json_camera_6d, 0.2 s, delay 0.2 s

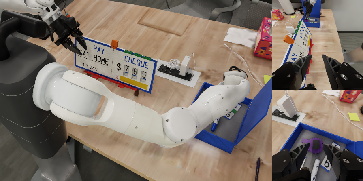R 371 30 1213, 10 15 98, 99 11 -12, 40. L -230 -170 1167, 58 72 37, -44 66 -60, 33. Camera 1009, 0 -67 -74
{"right": {"position": [0.371, 0.030, 1.213], "rotation": [0.131, -0.983, 0.132, 0.986, 0.115, -0.122], "gripper": 0.040}, "left": {"position": [-0.230, -0.170, 1.167], "rotation": [0.682, -0.189, -0.706, -0.440, 0.665, -0.604], "gripper": 0.033}}

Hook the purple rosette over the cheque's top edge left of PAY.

{"right": {"position": [0.372, 0.034, 1.227], "rotation": [0.130, -0.983, 0.131, 0.986, 0.115, -0.122], "gripper": 0.040}, "left": {"position": [-0.230, -0.170, 1.167], "rotation": [0.682, -0.189, -0.707, -0.441, 0.664, -0.603], "gripper": 0.034}}
